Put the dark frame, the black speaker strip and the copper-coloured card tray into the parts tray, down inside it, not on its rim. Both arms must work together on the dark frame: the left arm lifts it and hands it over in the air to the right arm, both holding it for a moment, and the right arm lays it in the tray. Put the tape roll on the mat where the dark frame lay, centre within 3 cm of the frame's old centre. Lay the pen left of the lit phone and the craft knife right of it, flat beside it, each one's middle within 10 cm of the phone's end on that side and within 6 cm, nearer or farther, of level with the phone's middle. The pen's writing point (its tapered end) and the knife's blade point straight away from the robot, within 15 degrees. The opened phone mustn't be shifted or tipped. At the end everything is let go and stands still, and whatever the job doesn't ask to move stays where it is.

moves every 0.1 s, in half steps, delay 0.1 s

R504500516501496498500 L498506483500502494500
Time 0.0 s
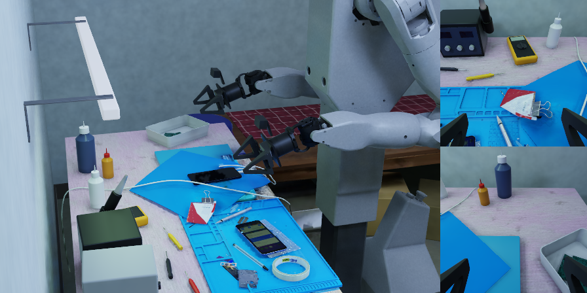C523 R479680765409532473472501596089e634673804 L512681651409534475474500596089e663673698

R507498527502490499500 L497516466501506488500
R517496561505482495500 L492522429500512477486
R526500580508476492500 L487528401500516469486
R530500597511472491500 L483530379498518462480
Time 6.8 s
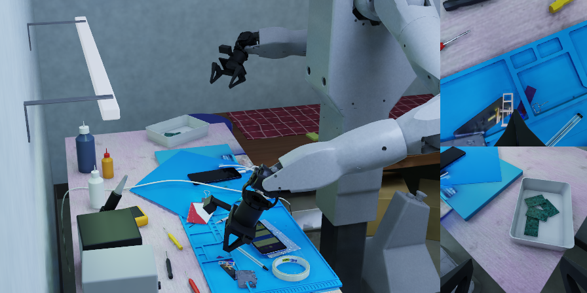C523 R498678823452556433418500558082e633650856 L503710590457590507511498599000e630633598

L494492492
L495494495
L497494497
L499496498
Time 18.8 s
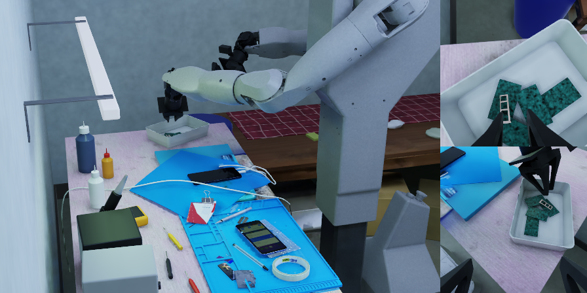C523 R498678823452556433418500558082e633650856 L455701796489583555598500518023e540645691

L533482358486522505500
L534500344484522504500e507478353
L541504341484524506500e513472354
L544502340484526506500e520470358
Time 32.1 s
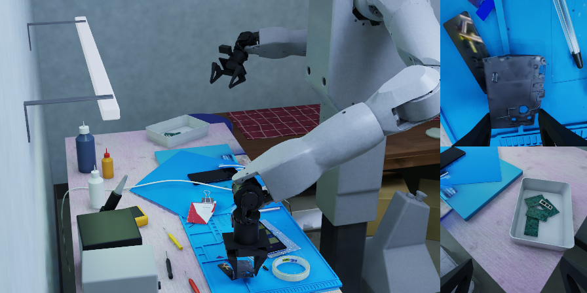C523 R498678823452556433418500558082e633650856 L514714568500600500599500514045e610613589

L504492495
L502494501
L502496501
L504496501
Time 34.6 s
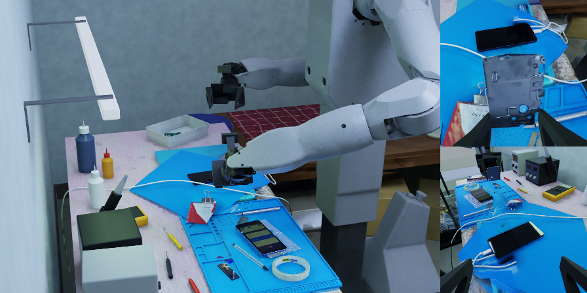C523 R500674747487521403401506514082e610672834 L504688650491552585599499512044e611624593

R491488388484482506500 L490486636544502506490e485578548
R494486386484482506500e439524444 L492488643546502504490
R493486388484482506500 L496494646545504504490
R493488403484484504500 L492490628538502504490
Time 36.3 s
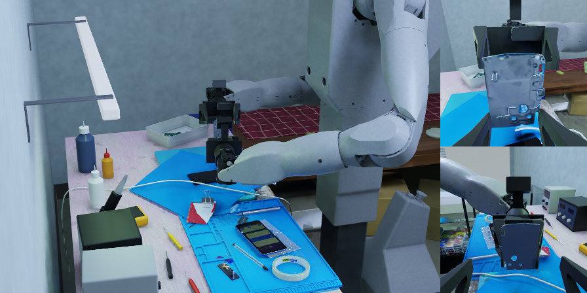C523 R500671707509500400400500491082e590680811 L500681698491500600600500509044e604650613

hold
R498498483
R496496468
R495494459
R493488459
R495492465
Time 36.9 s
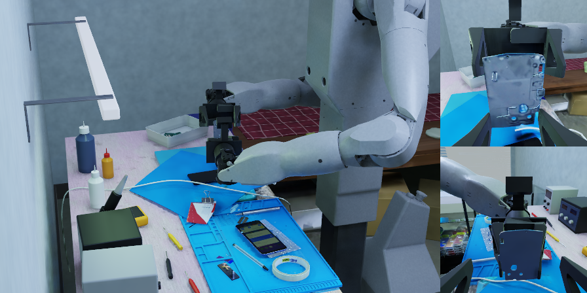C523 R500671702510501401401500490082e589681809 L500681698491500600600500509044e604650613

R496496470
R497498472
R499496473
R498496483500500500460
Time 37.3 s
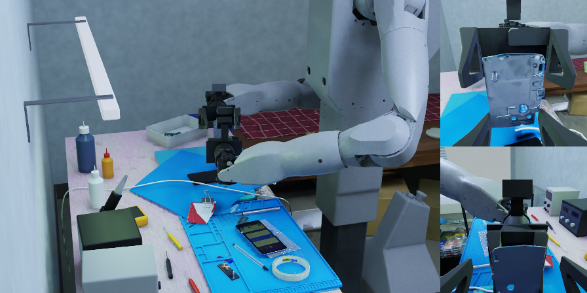C523 R500671696510501400400500490082e588681805 L500681698491500600600500509044e604650613

R498496493500500500460
R496498499500502500460
R496498499500502500460
R498498499500500500460
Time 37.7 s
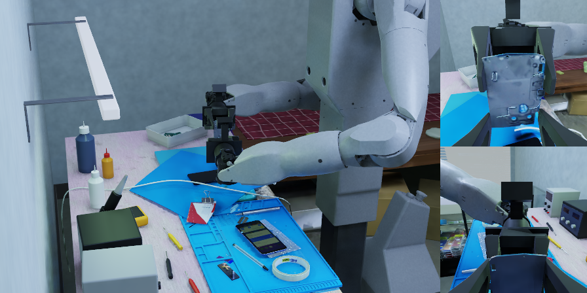C523 R500670695510500400400500490047e587681804 L500681698491500600600500509044e604650613

R498498499500500500460
hold
hold
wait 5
L500500500500500500525
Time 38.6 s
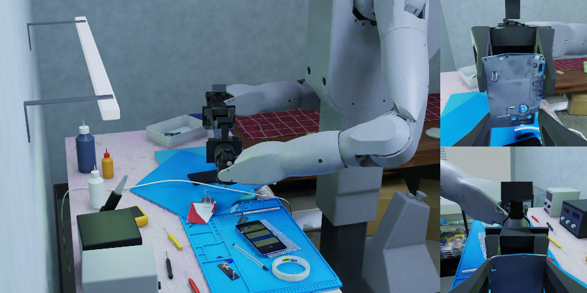C523 R500670694510501400400500490047e587681804 L500681698491500600600500509044e604650613

L500500500500500500525
L500500500500500500523
L500500500500500500505
hold
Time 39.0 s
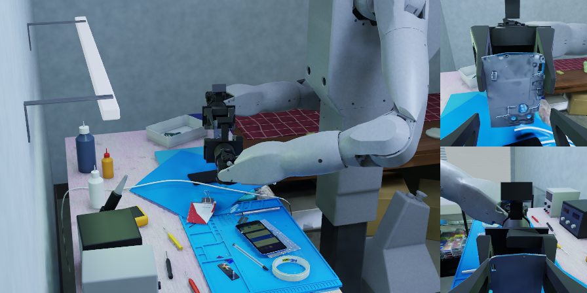C523 R500670694510501400400500490047e587681804 L500681698491500600600500509067e604650613

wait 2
R499500520 L502500484
R498500539 L503500466
R488510575512498503490 L505502427496498499500
R484520604521494508490 L505506398490496497500
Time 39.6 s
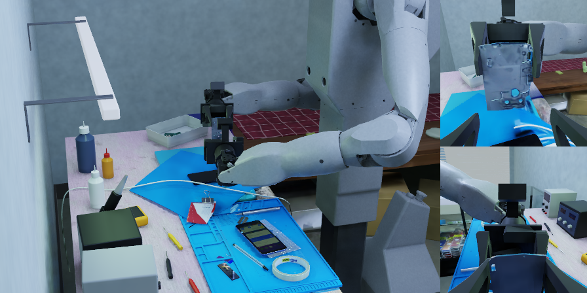C523 R498669699510501400400499490047e586681807 L500681695492500600600500508068e605648611

R475530614532490511490 L503518374471492492500
R480524582528492510490 L500516415475492493500
R480524575532490511490 L499514411467492491500e522460465
R483510554524492511490 L499504450481496495500e513480483
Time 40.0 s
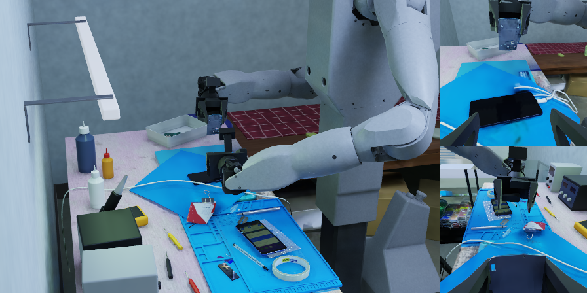C523 R495675718515520403401496484047e581677822 L501685674488516598599496513068e610641604

R476516574530492512490 L503514426471494492495
R479514563525494509490 L504514447479494492495
R477520579532490511490 L504518416468492489500
R479514563524492511490 L495504441478494496500
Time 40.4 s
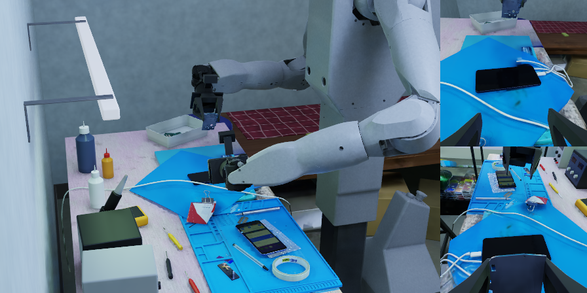C523 R491678730518539410403493477047e574672833 L502688663486533593598493517063e612635600

R472518579532492513490 L497508418471494494500
R479516561525494509490 L499508444481496495500
R474520586534490511490 L499516419469492492500
R465528613545486516490 L500520392458490488494
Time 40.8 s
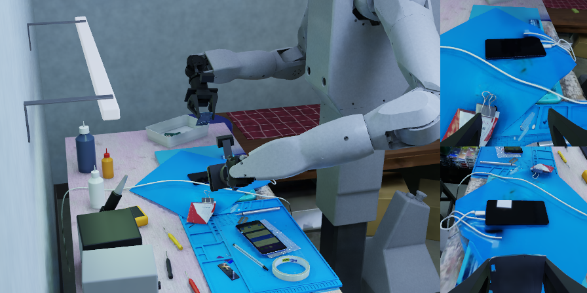C523 R487681743519556420405491470047e567665844 L502690650484549586597492522063e614629596

R456534637554484521490e442412598 L501524366448488484494
R445532649556484523490e442402598 L498516356450486486494e505468483
R447534656560482523490e446398591 L497516360449488488500e501478488
R447536664564482524490e453398582 L500522369452488487500
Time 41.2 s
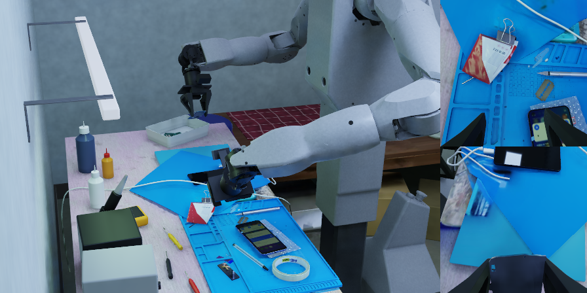C523 R480687764518580442409491459047e559653857 L502695624484577562594493533055e614622592

R444532669566482524490e457400573 L509530376453488483500
R447532658562482523490e465414559 L504524372452488485495
R452532640556484522490e474430543 L496516368452488487495
R467534591534492513490 L494514384456488488495
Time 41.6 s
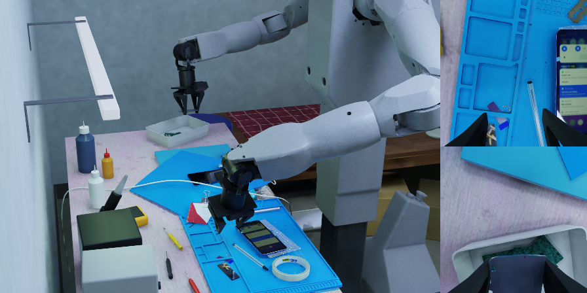C523 R471695793509598481416497445047e552638869 L504702598490595530590495543051e613620591

R483540547517496507490 L495518405459490489500
R497554520506498502490 L494526447477496492500
R504562509 L492530477491498495500
R503564503 L494532492
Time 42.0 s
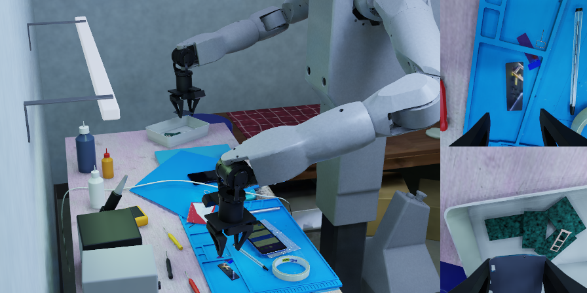C523 R467703803504600493418499442047e551635870 L504706580496600506587500549047e609619591

R506566502e501516488 L497532495
R509560498e501516488 L499520498
R506548500 L498510499
R498524499 L499504502
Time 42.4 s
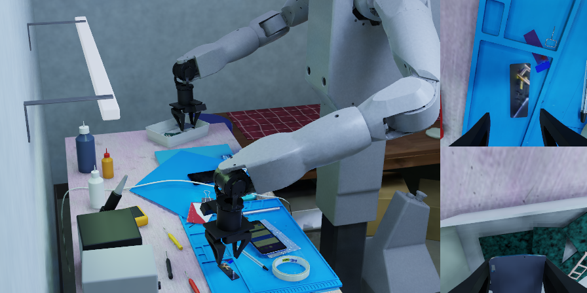C523 R468715803505600494418501442047e552638868 L503710579497600506587500550047e607621592

R502510501 L499504502
R504504501
R504502501 L499502504
R503502503
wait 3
R500500500500500500518 L501508502
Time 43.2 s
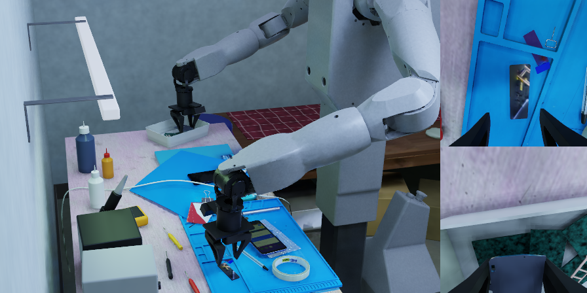C523 R467716803505600493418500442047e552640867 L503711579497600506587500550047e607622593

R501502498501500498518 L505518505
R500502500501500498516 L506524510
L508528508500498500500
L505528505
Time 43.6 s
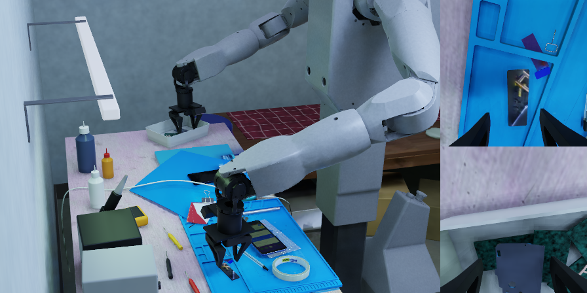C523 R468717803506600494418501442063e552640867 L504714580496600506587501549047e607623593

L504526501
R499480498 L502526501
R499462498 L502524501
R498428501 L501516502
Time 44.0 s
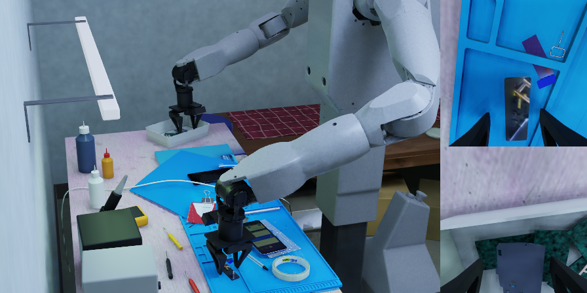C523 R468716803506600494419502442063e552639868 L504719580496600505586501550047e606625594

R494400509 L502508501
R490396537490508499500 L502506501501500498460
R490408561477516494500 L502506501501500498460
R491440601469526485500 L501506502500500500468
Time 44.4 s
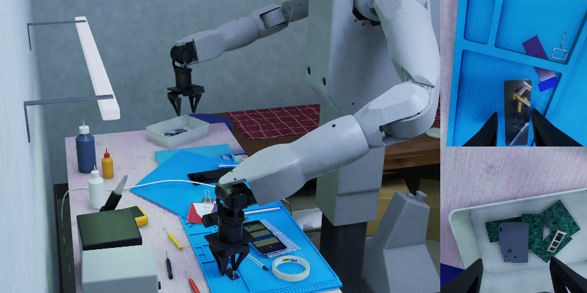C523 R466696803506599485417497445063e551631873 L504720580496600506586501550027e606625595

R505478618466528478500 L503506503500500500479
R508504585481518485500 L503504503500500500479
R510502579478518484500 L504504501500500500479
R508496548478512488500 L504506501
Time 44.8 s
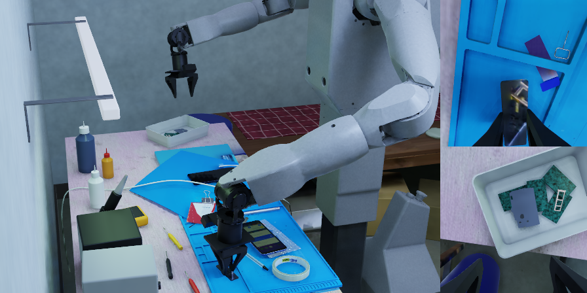C523 R465689820512592463409496459063e557619882 L504720580496600505586501550022e605625595

R495488586476522487500e518462524 L504506501
R499484597467524483500 L504486501
R497482611465528482500 L504464501
R501492589477520485500 L502450499
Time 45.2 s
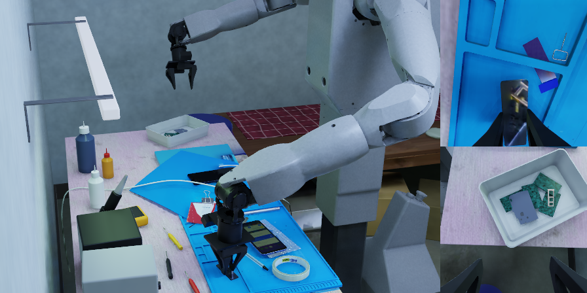C523 R463684834513580441404496474063e559615885 L504719581496600505587501549022e606625594

R506500555484514489500 L501442490
R507504521491506494500 L497458487
R504504507 L494474490
L497488495
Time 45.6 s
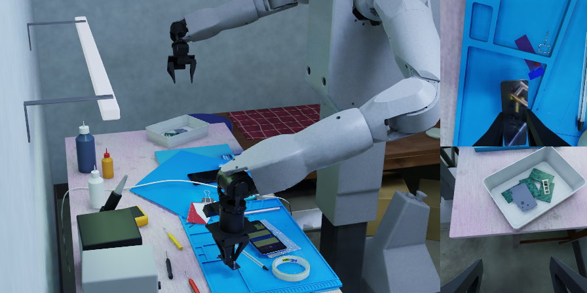C523 R463682844512573432402500482063e561614886 L505712580496600505587501549022e608622592

L496492499
L498494499
L496494499
L499496498
L498496499
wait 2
L495494517504500501490
L491488535506498502490
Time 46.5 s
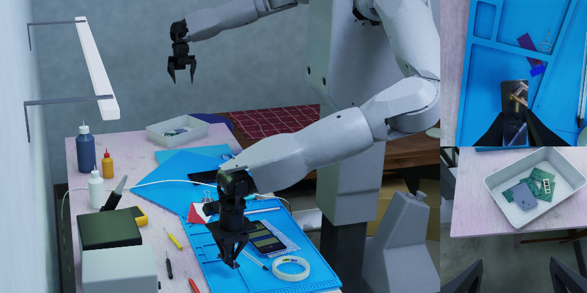C523 R463682845512573432402500482063e561614886 L505712581496600506587501550022e608621592

L483480570509498505490
L480476596511498507490
L478474620514498510490
L478476627514498508490
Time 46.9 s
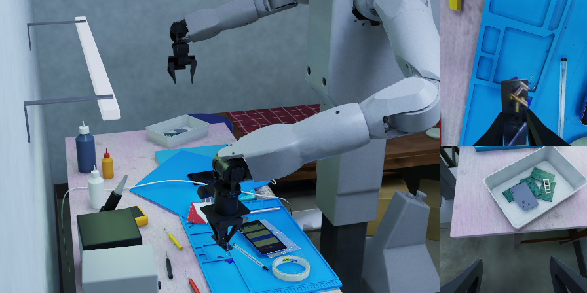C523 R463682845512573433402500482063e561614886 L500706596492599512585501552022e608622592

L478476627514498508490
L473474631514496510490
L473476638516498511490e494542523
L477484639516498509490e490552530
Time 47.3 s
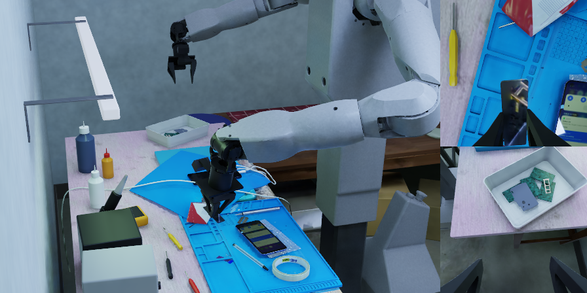C523 R463683844512573432402500482063e561614886 L494699620484596521583501555022e608625594

L478494641513502506490
L481500646510508501490
L473496644508512502490
L466492640505512504490
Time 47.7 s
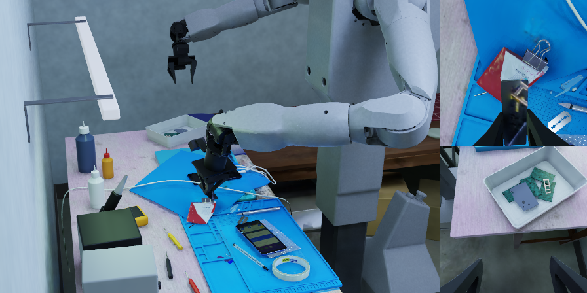C523 R463683844512573432402500482063e561614886 L491697646483594530584499554022e603634600

L462490639505512505490
L464492639505512505490
L466498640503512503490
L468500641503512503490
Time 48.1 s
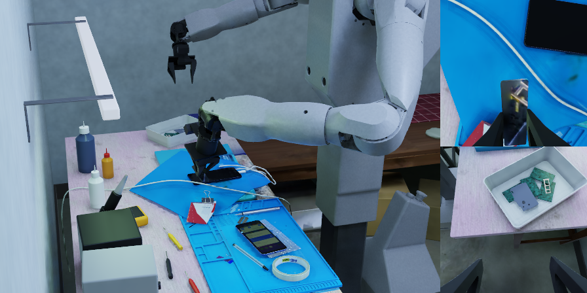C523 R463683844512573432402500482063e561614886 L485696672483593534588499547022e592642609

L464496641505512504490
L465496638505512504490
L465498638503512503490
L465496638503512503490e437536588
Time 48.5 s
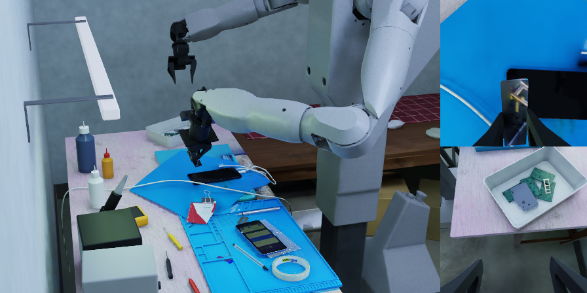C523 R463683844512573432402500482063e561614886 L479696699486591538592498540022e579648622

L464496639505510504490e437534593
L467498644505510504490
L472500648506512502490
L469496643505512504490
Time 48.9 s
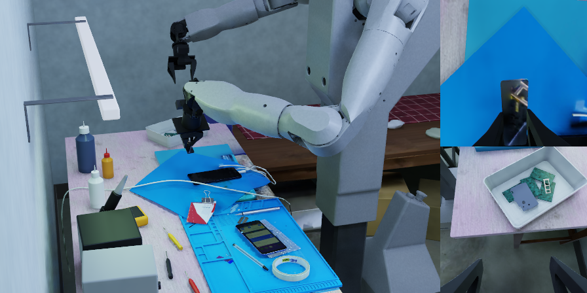C523 R463683844512573432402500482063e561614886 L473697725487590541594498533022e567653638

L464494639505512504490
L464494639503512503490
L467496642503512503490
L468494647505512505490e454500622
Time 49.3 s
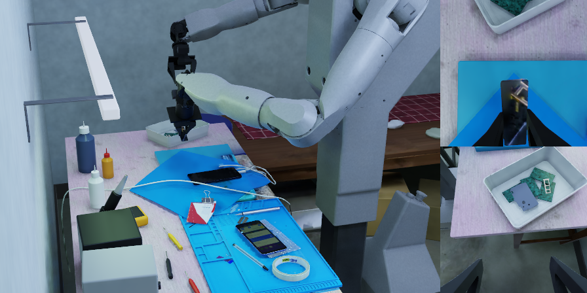C523 R463683844512573432402500482063e561614886 L467697751490589544596498526022e556654657

L469494645505512504490e459496628
L472498648505512504490e458486632
L473502646504512501490e459476628
L472502642503512503490e461468628
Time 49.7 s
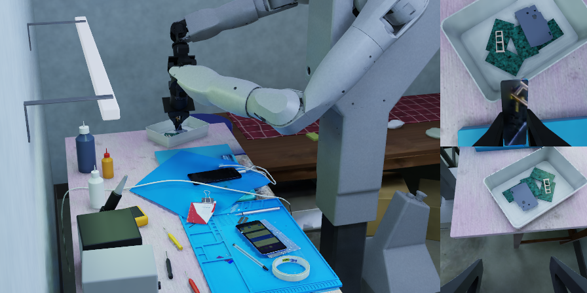C523 R463683844512573432402500482063e561614886 L461697775492587548598499520022e548653678

L475518615503510503490e473472609
L482534588501506502490e484480589
L493552550
L496562522
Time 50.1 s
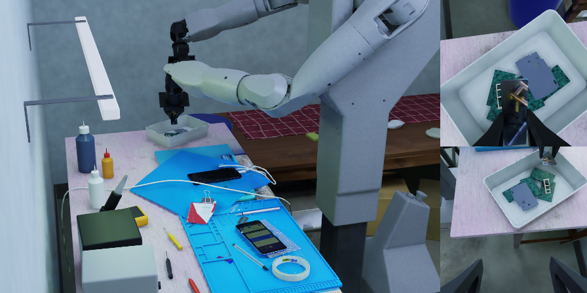C523 R463683844512573432402500482063e561614886 L457700795493586550599501514022e543648697

L498560506
L503552505
L504538509
L504530516
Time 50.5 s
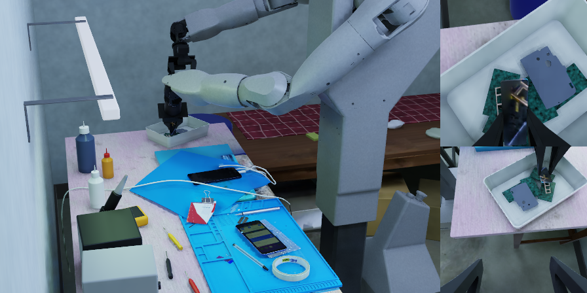C523 R463683844512573432402500482063e561614886 L455711795493587549599500515022e544648702

L505518514e496494507
L504510507e496496501
hold
L491496495
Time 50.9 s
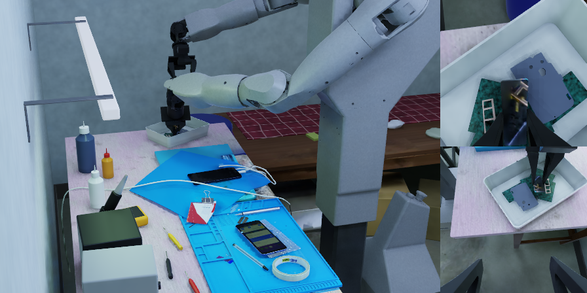C523 R463683844512573432402500482063e561614886 L458714799494587550599499514022e544648704

hold
hold
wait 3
L500502500500500500515
L500502500500500500515
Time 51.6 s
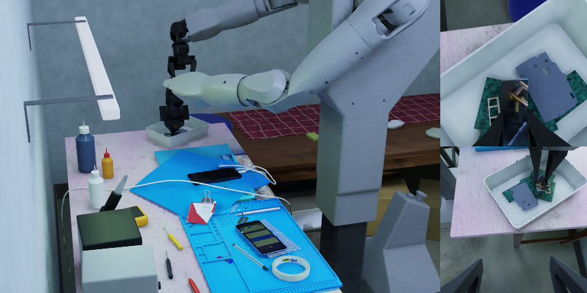C523 R463683844512573432402500482063e561614886 L457714798493587549599500514022e544648704

L500500500500500500514
hold
L503480497
L502460492
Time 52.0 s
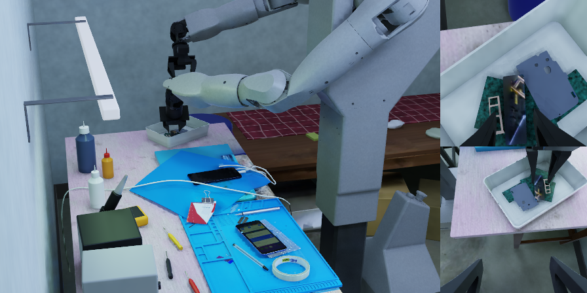C523 R463683844512573432402500482063e561614886 L457714798493587549599500514036e544648703

L507430473
L509410453
L519430408494502500500e489496381
L526464372487502501500e498496363
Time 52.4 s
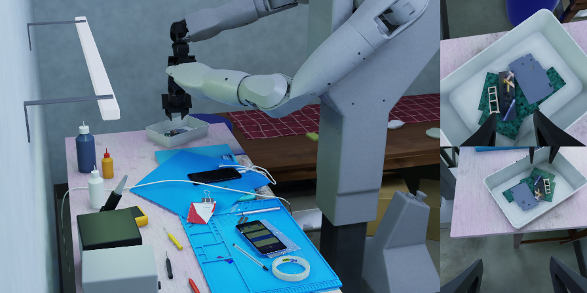C523 R463683844512573432402500482063e561614886 L459700794493587550599500513036e543649693

L541494348484502498500e514502350
L549504335484500498500e529506346
L555508328484502498500e538502345
L558506325484502498500e544494344
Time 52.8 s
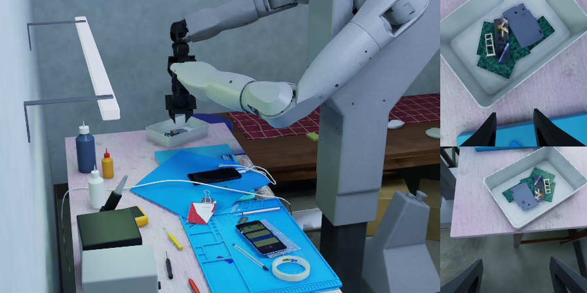C523 R463683844512573432402500482063e561614886 L465697772494590543599501512036e545648671

L561506320484502498500e551488344
L564506312482502497500e557480343
L563504306482502497500e563474345
L564502302482502499500e571468347
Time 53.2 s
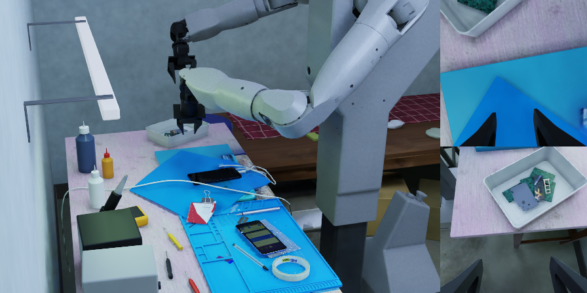C523 R463683844512573432402500482063e561614886 L474697748495593536599501510036e552647650

L567502301480504499500e576462351
L570502297480504497500e583456355
L572502298480504497500e590452361
L570502295480502497500e594448366
